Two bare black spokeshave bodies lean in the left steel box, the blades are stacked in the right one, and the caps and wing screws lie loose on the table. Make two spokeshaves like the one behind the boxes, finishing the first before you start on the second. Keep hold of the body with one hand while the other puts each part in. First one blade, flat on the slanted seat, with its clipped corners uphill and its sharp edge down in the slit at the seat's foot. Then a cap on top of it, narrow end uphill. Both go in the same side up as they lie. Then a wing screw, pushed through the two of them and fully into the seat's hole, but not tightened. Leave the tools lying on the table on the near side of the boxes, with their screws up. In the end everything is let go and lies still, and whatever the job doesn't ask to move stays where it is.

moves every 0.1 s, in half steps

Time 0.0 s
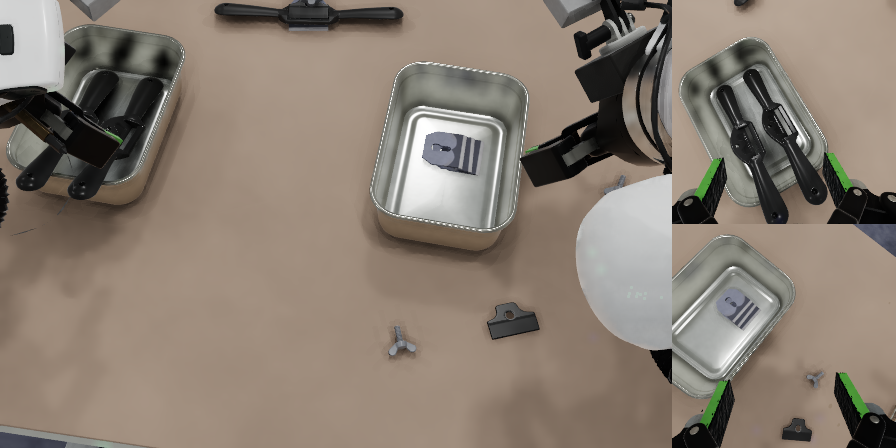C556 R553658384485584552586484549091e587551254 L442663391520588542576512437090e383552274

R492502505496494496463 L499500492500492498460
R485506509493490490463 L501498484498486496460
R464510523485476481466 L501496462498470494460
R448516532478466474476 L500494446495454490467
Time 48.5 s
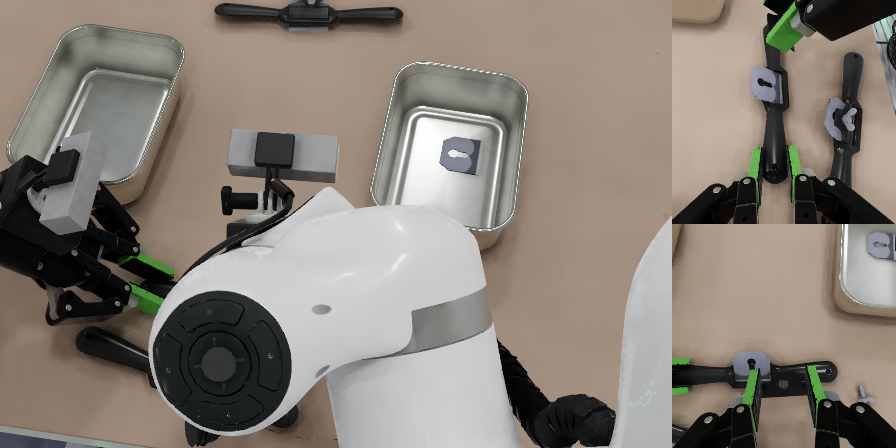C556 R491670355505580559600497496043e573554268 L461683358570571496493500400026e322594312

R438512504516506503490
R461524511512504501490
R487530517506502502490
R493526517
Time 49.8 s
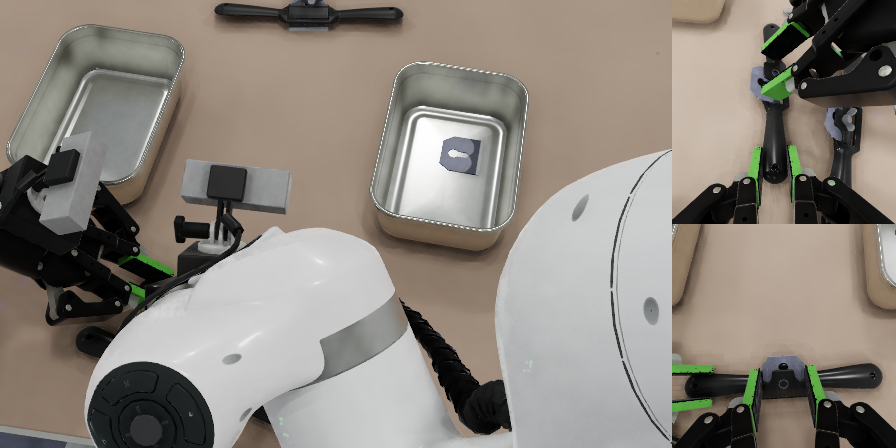C556 R482677357506575566600499493043e563558275 L461683358570571496493500400026e322594312

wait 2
R500506504
R501510508
R501516510
R499514508
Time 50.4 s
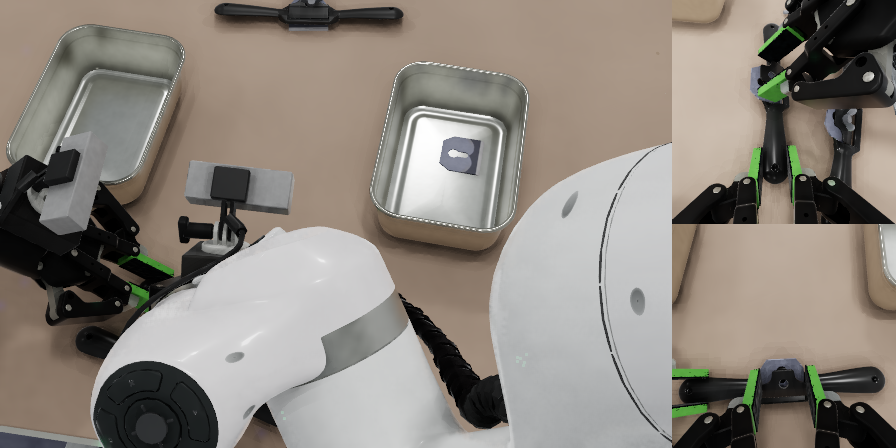C556 R482679358506575566600499492043e562558276 L461683358570571496493500400026e322594312

R498510506
R496508506
R496508506
R496508506
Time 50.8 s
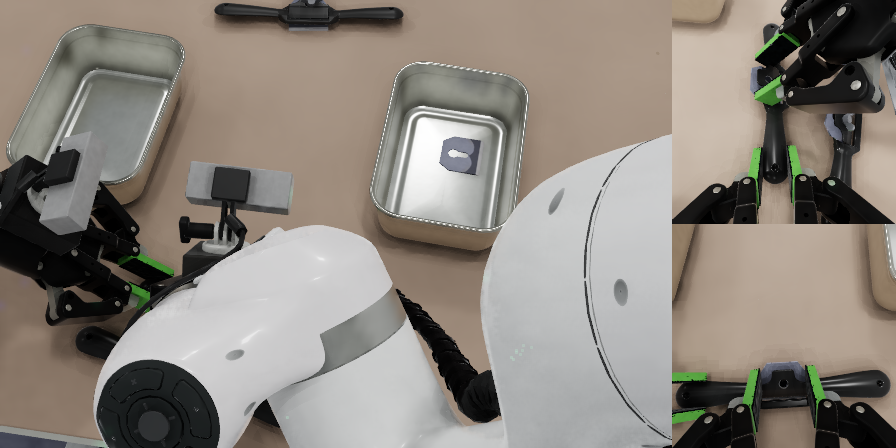C556 R482680359506575566600499492043e561559277 L461683358570571496493500400026e322594312

R500506504
R498502502
hold
hold
R498502502500500500514
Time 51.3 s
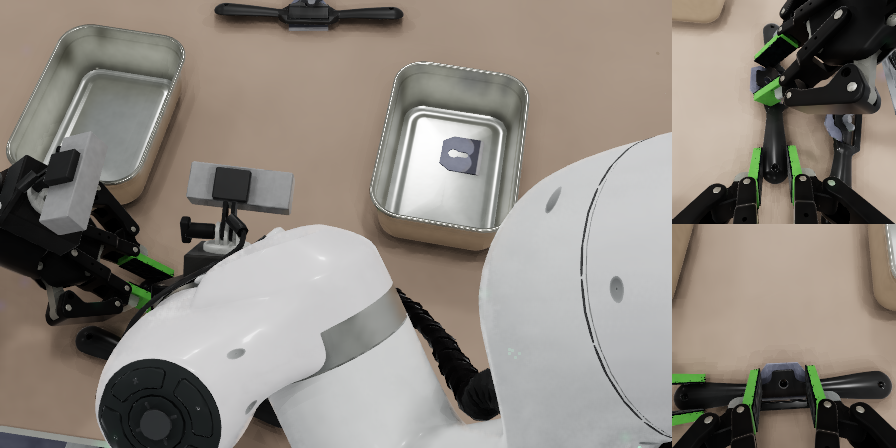C556 R482680360506575566600499492043e561559277 L461683358570571496493500400026e322594312

R498502502502500500510
R498490496502500500510
R499478490
R513458479494498500500
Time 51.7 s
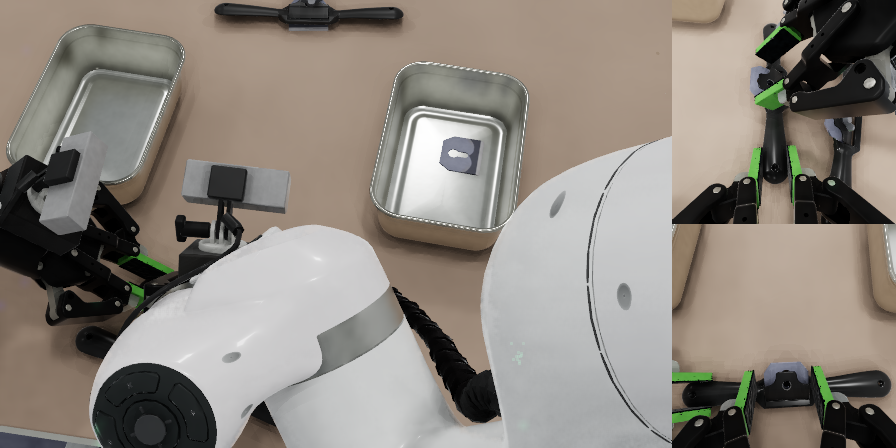C556 R481679359505574567600500493053e561559276 L461683358570571496493500400026e322594312

R526452470488496499500
R554470466474492496483
R572492465466486494483
R580508468460484497485
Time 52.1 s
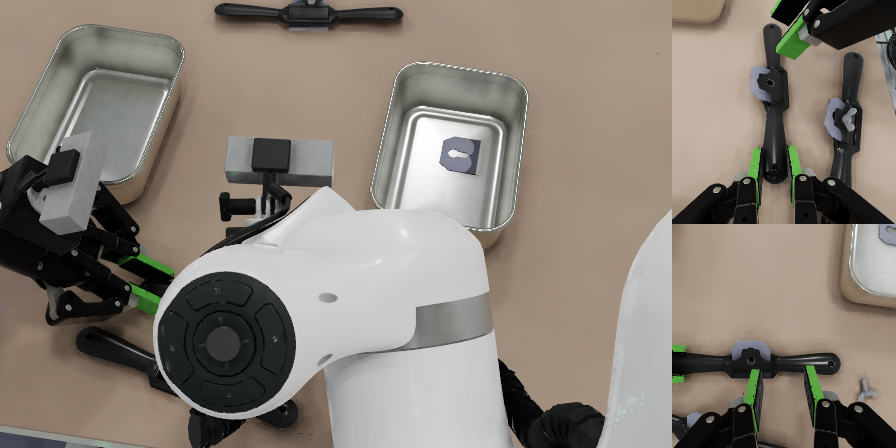C556 R493673353503586551600496501039e573554268 L461683358570571496493500400026e322594312

R580504468462484499495
R576504464462484499500
R574504465462482501500
R568506469464484501500
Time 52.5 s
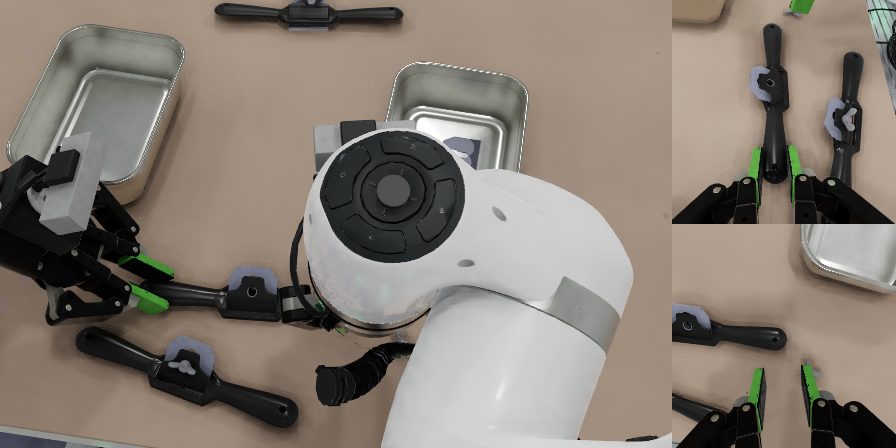C556 R507674347500595530599497512036e583552262 L461683358570571496493500400026e322594312

R560508470468484502500
R533514480480490501500
R515520489490496503500
R502516494
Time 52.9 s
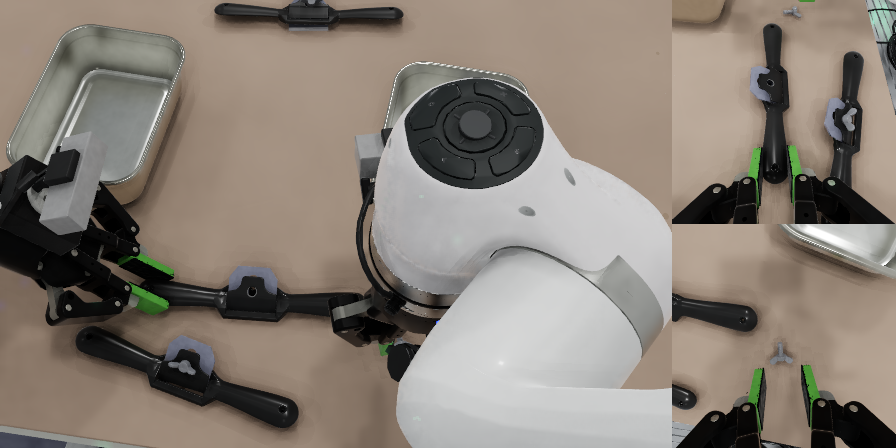C556 R516677344498599515598499519036e587552261 L461683358570571496493500400026e322594312

R498506498
hold
hold
hold
hold
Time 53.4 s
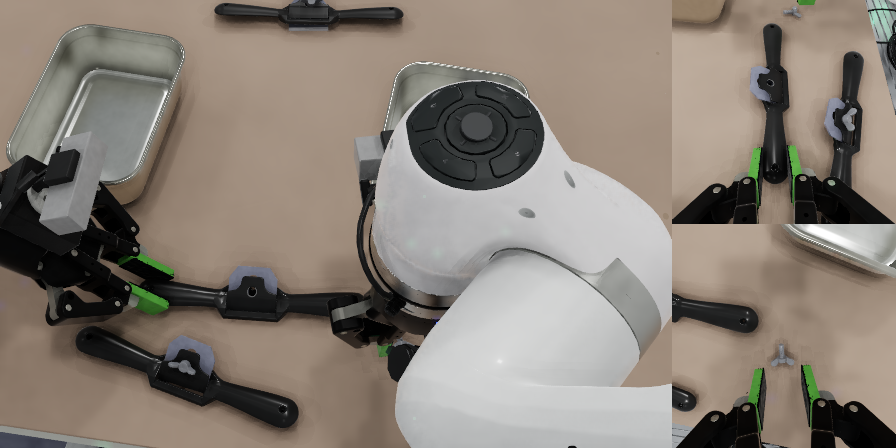C556 R515678344497599515598500519036e586552261 L461683358570571496493500400026e322594312

hold
hold
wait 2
R500510498
R500520498
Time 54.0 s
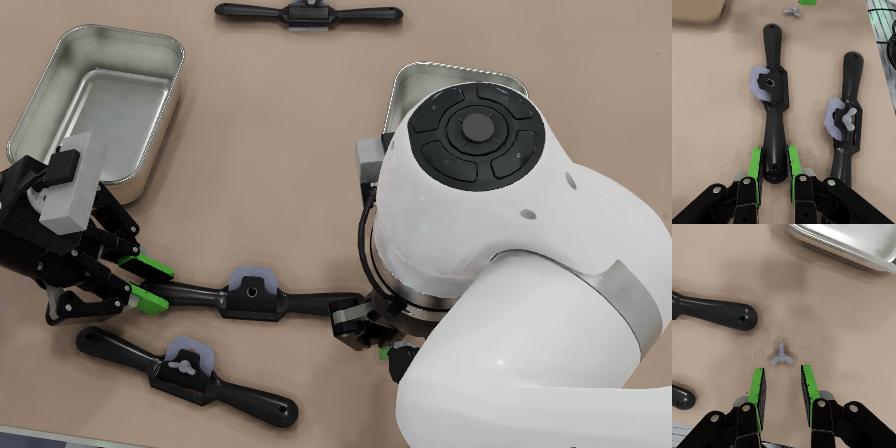C556 R516679343497599514598500520036e586552261 L461683358570571495493500400026e322594312

R498532500
R498534504
R500524504
R500512504
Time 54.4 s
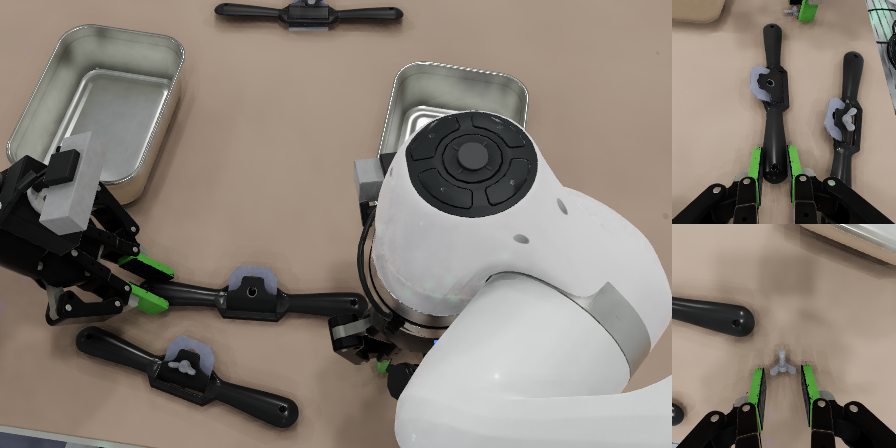C556 R515684343497599514598500520036e583552264 L461683358570571495493500400026e322594312

R500506502
R500506502
R500506504502500498472
R498504504502500498472
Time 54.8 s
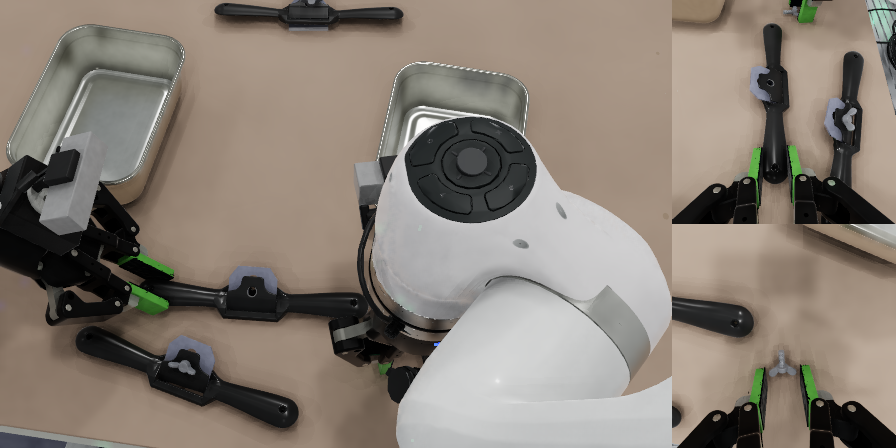C556 R515685343497599514598500520029e583552264 L461683358570571495493500400026e322594312

R498502504502500500474
R500502502500500500484
R502502502500500500484
R500502502500500500484
hold
R500488502
R498472500
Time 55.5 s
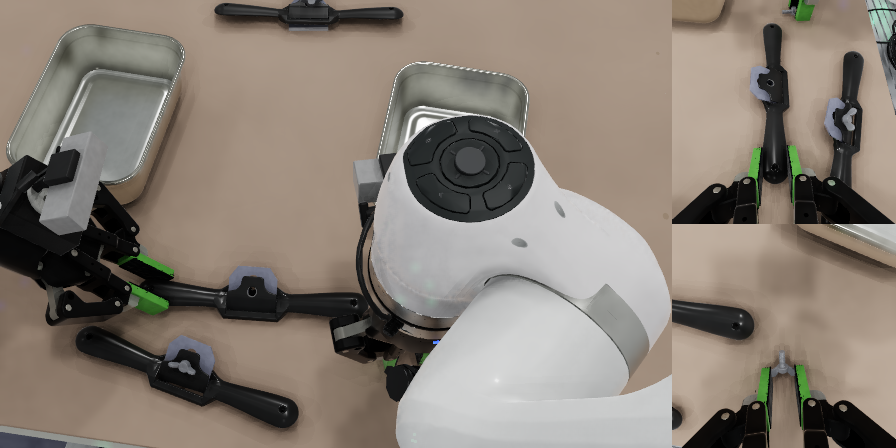C556 R515684344497599515598500520024e582552265 L461683358570571495493500400026e322594312

R482454501486504501490
R468448500472506502490
R444460508454510501490
R433476513446512500490
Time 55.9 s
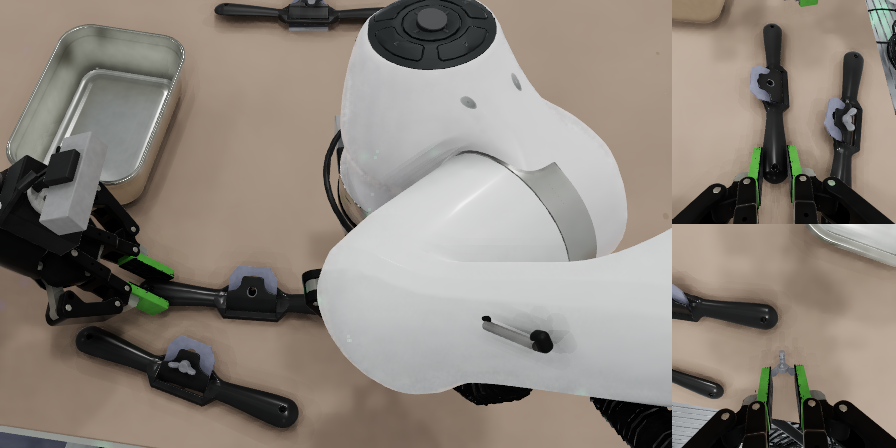C556 R508675344497600492599504512024e578554269 L461683358570571495493500400026e322594312

R425484515444512500490
R425478515444512500490
R431472511444512498490
R431470515444512498490
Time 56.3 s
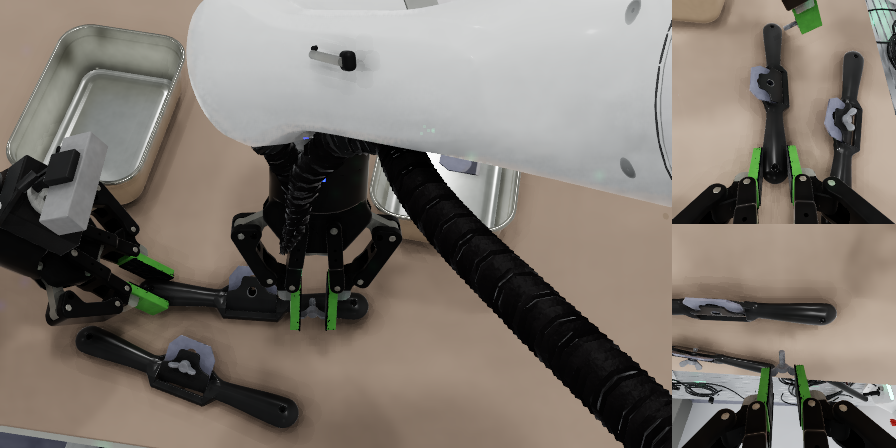C556 R494672346495588453600505500024e561564288 L461683358570571495493500400026e322594312

R431476515448510496490
R433478515449510494490
R449492518462506495490
R465508521474504496490
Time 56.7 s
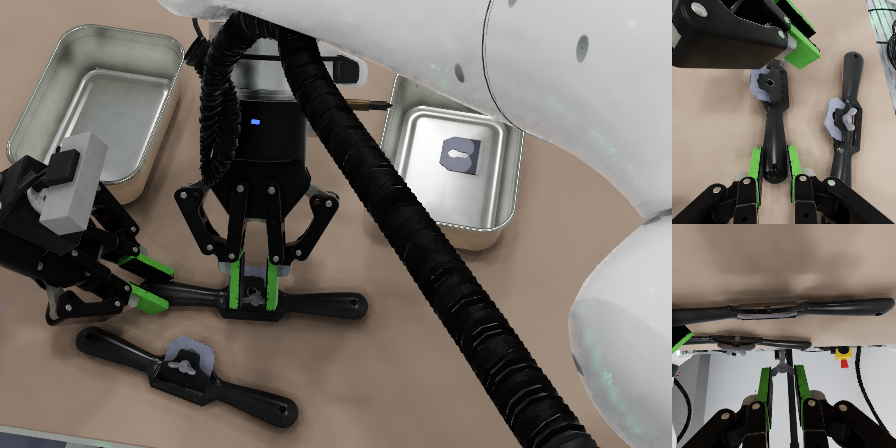C556 R483671349495569428600500493024e550582306 L461683358570571495493500400026e322594312

R483518515488502499490
R489520511
R496508506
hold
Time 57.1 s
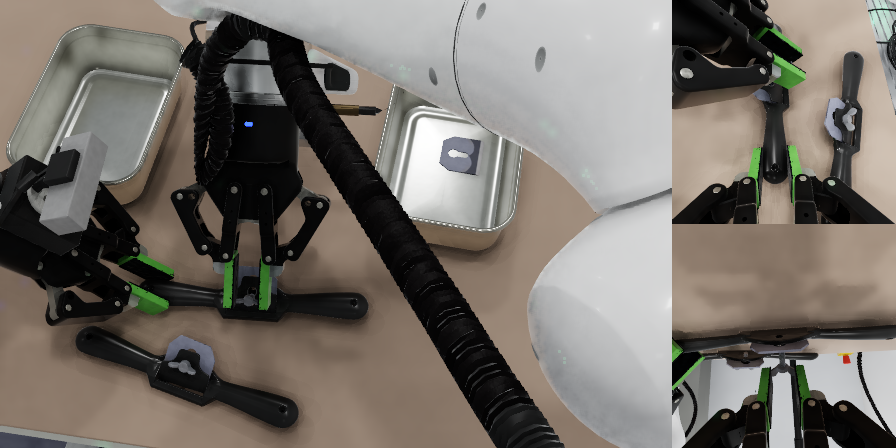C556 R481676351494566425600500492024e548588311 L461683358570571495493500400026e322594312

R498494500
R498494498
R500496498
R500496498
hold
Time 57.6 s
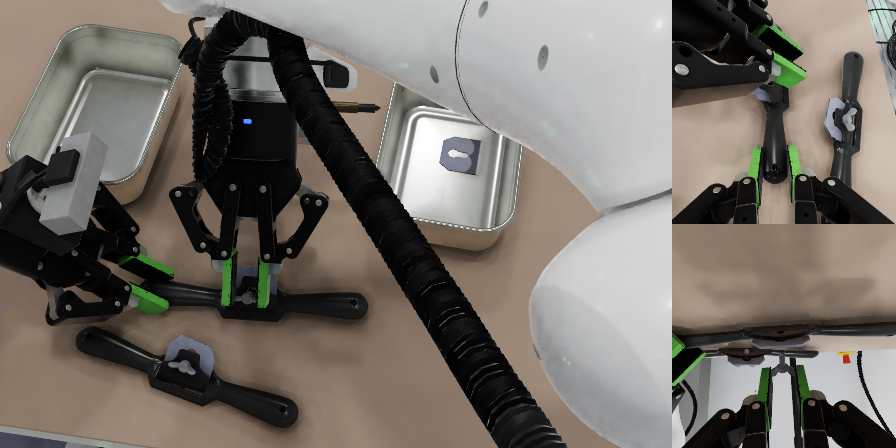C556 R481675351494566425600500492024e548588310 L461683358570571495493500400026e322594312

hold
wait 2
R500506502512500499490
R500514504524500498490
R502512502520500499490
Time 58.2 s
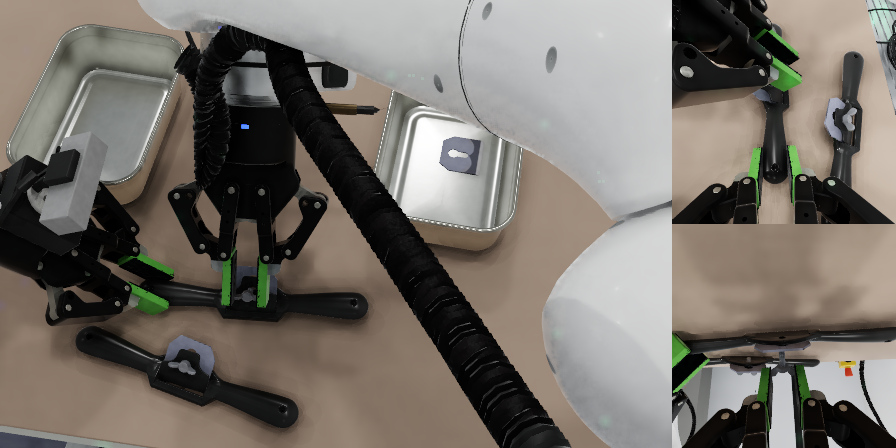C556 R481676351495573432600500492024e548584308 L461683358570571495493500400026e322594312

R502510502510500499490
R505512512
R503510510
R498502506
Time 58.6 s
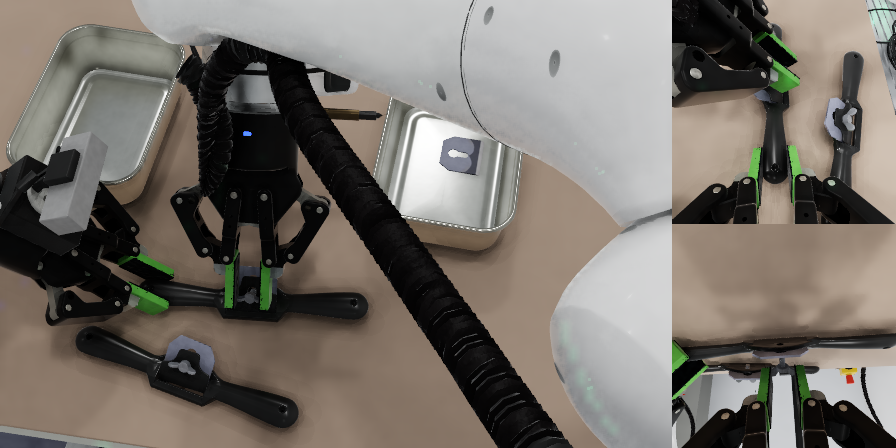C556 R482678352494575434600500492024e548582306 L461683358570571495493500400026e322594312

R499500508
R501500508
R502500506
R502502506
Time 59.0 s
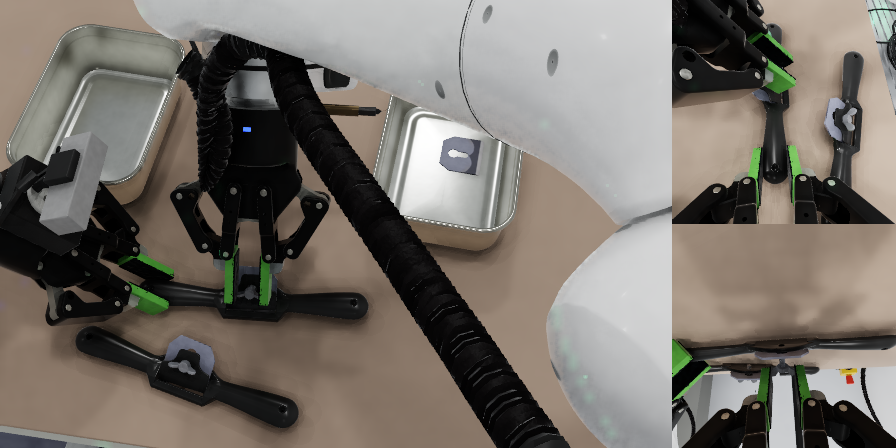C556 R481677353494575434600500492024e548583307 L461683358570571495493500400026e322594312

R500504504
R500504504
R500504504
R500504506496498500490
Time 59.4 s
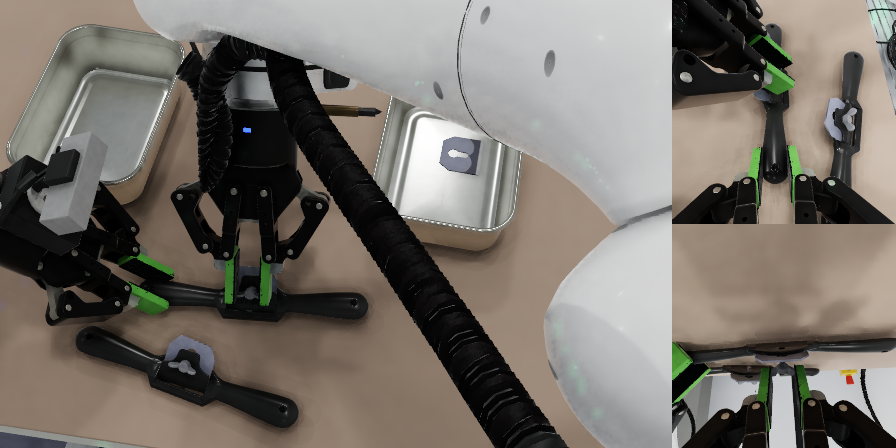C556 R481678353495575434600500492024e548584307 L461683358570571495493500400026e322594312

R501504508494498500490
R501506510490500501490
R501504508486500501490
R501502508486500501490
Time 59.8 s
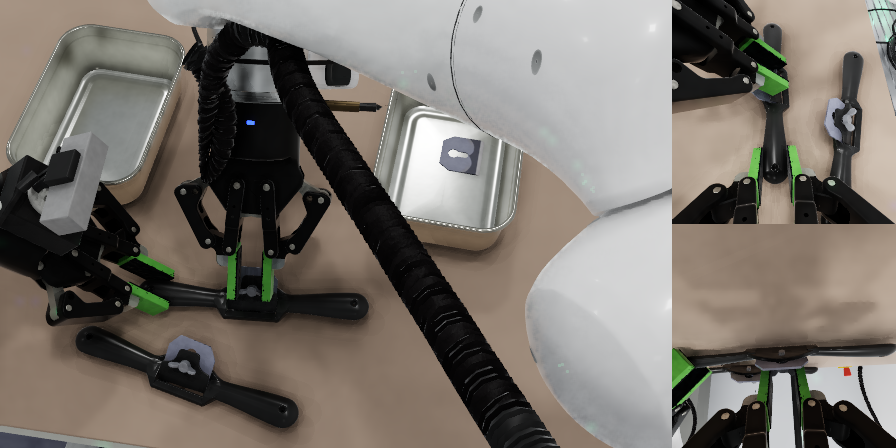C556 R482679355494570429600500492024e547589311 L461683358570571495493500400026e322594312

R499504508486500501490
R499504508492500501490
R498506506
R498506506
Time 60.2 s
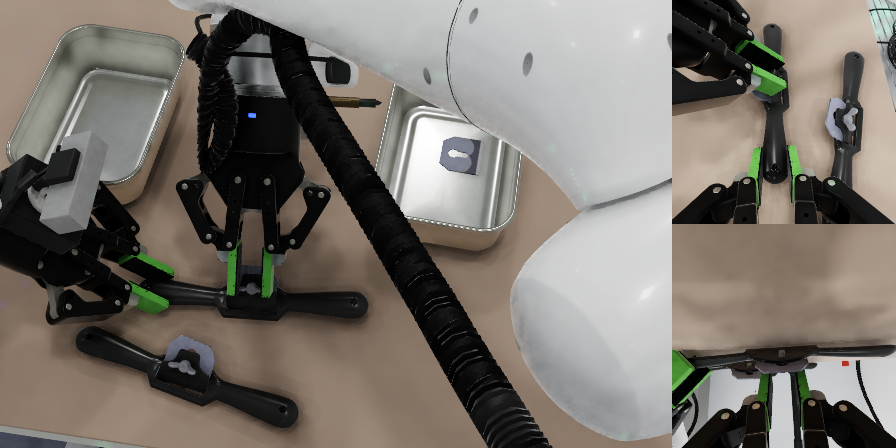C556 R482679355494566425600500492024e547594314 L461683358570571496494500400026e322594312

R500506504
R500506504
R500506504
R500506504
R500500500
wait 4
R500502504
R500506506
R501506510
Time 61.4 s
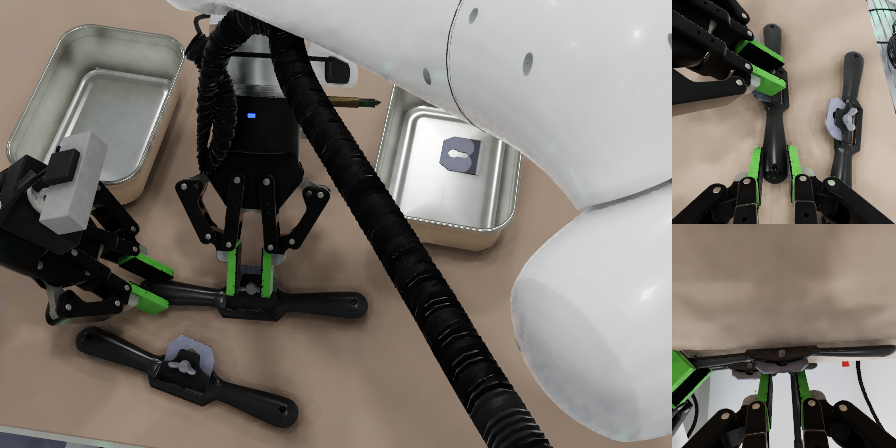C556 R482679355494566425600500493024e547593314 L461683358570571496494500400026e322594312

R501506512
R501506508
R500506502
R500504500
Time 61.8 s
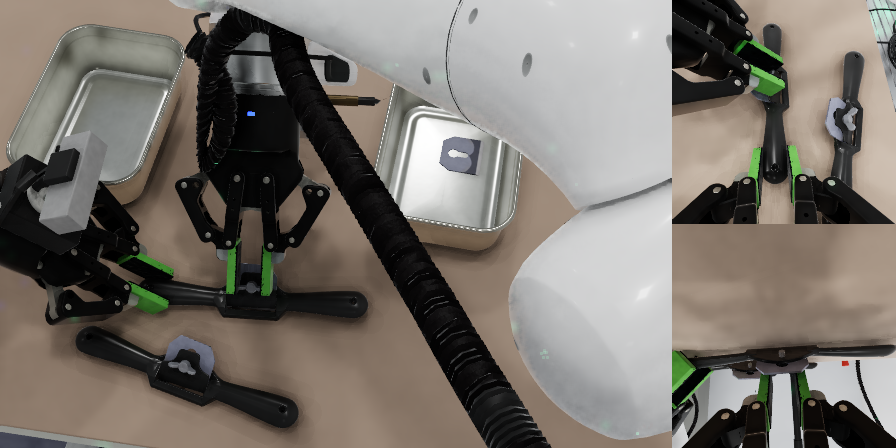C556 R482679356494566425600500493024e547594315 L461683358570571496494500400026e322594312

R500500498
R502500498500500500514
R500502500500500500512 Le492512501
R500484494500500500512 L500500502500498500518e492514501
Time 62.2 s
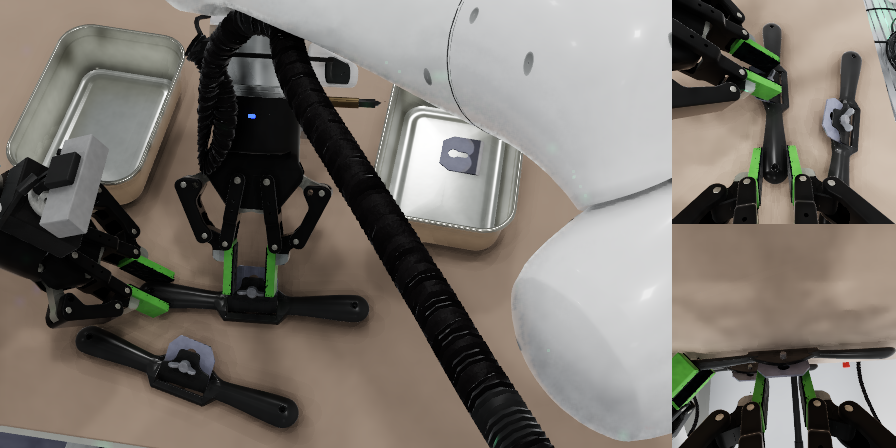C556 R482679356494567426600500492034e547593314 L461683357570571495493500400026e321594312

R499464486498500500505 L498500504500498500518
R498430474 L488490507500498500518
R498410466 L480480505500500500510
R498426468 L460458503
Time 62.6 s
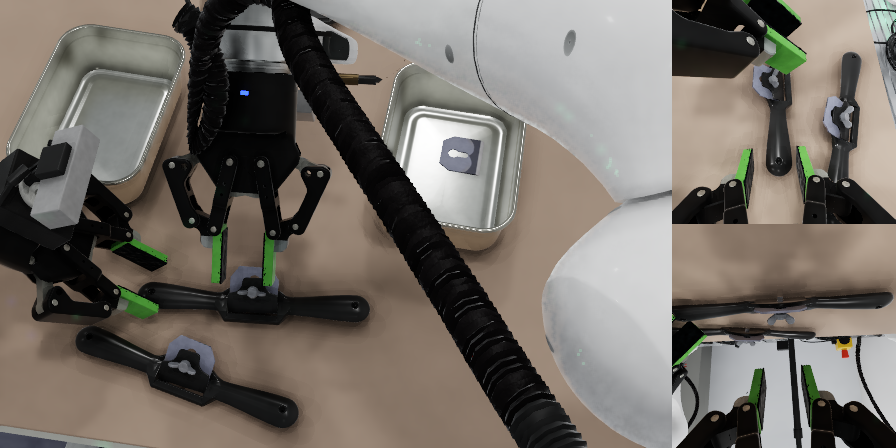C556 R481665351494567426600500492036e549586310 L459680358570571496494500400044e318597308

R498450476 L446446502
R499484488 L450454500
R500494496 L468470500
R500494498 L496486498
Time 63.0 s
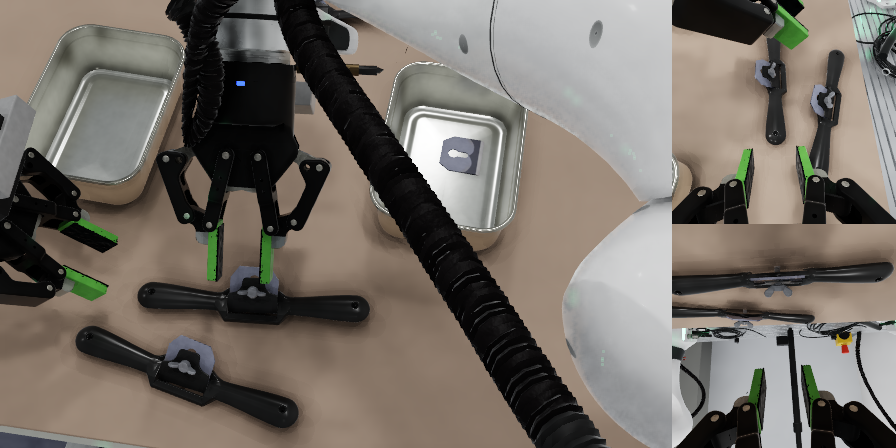C556 R481662349495567426600500492036e550583308 L450673358570571496493500400044e311602295

R500494498 L502494502
R498494496
R498494496 L498500504
R500496498 L498500504
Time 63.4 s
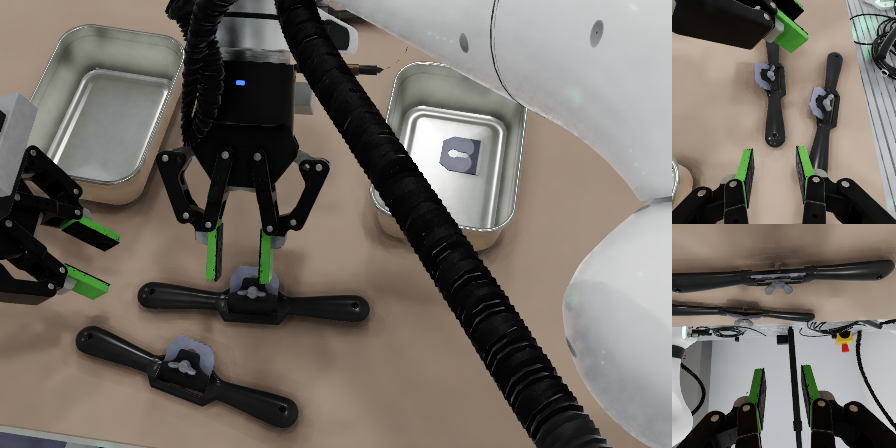C556 R481661349494566425600500492036e550583308 L451672358570571495493500400044e311602295

L498500504
hold
hold
hold
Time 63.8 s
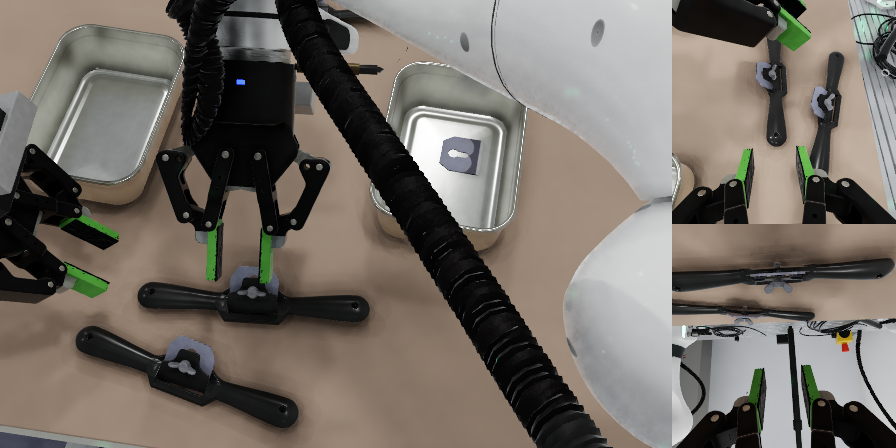C556 R481661349494566425600500492036e550583308 L450672358570571496494500400044e311602295

hold
hold
hold
hold
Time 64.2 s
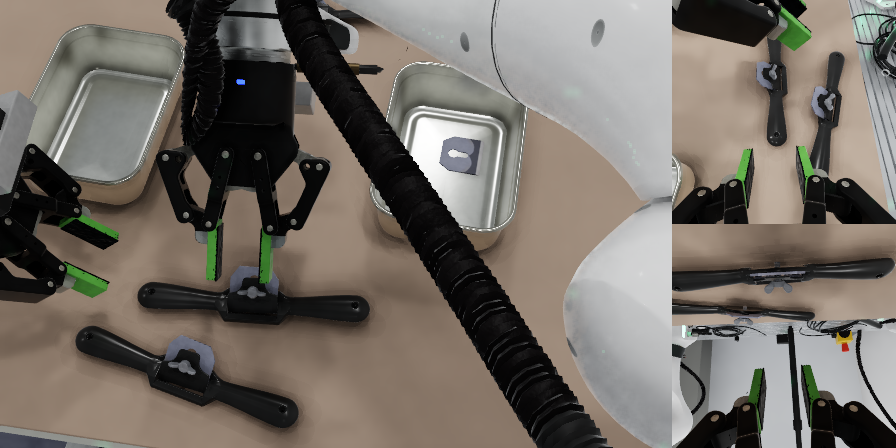C556 R481661349494566425600500492036e550583308 L450672359570571496494500400044e310603295

hold
hold
hold
hold
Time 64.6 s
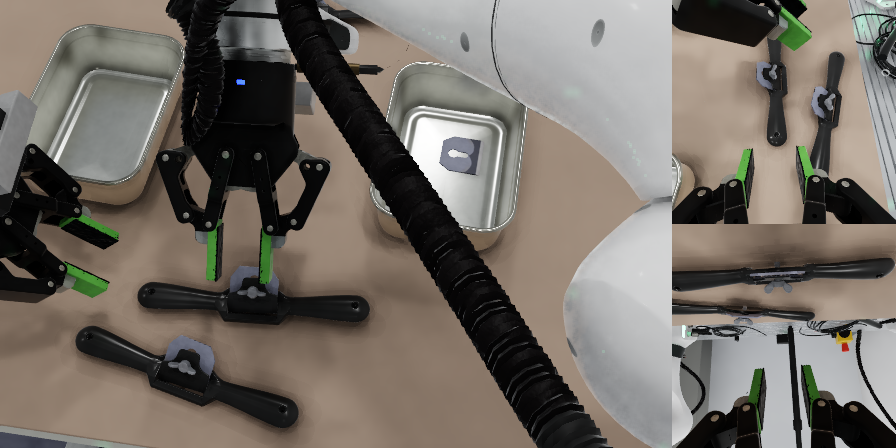C556 R481661349494566425600500492036e550583308 L450672359570571496494500400044e310603295

hold
hold
hold
hold
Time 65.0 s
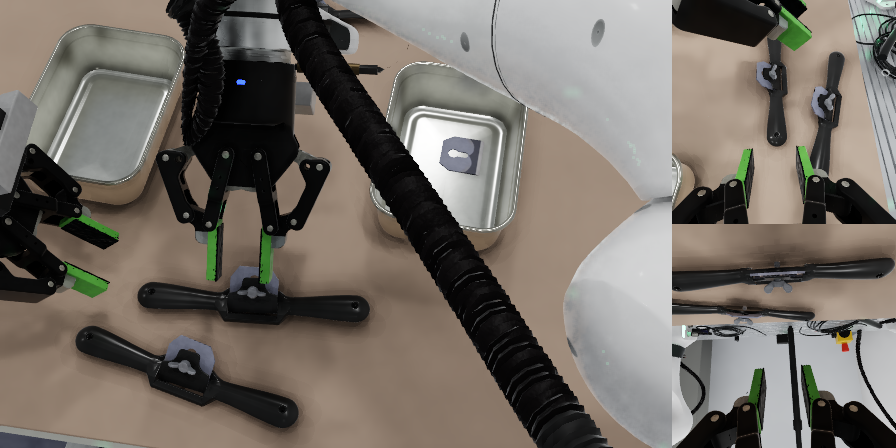C556 R481661349494566425600500492036e550583308 L450672359570571496494500400044e310603295

done
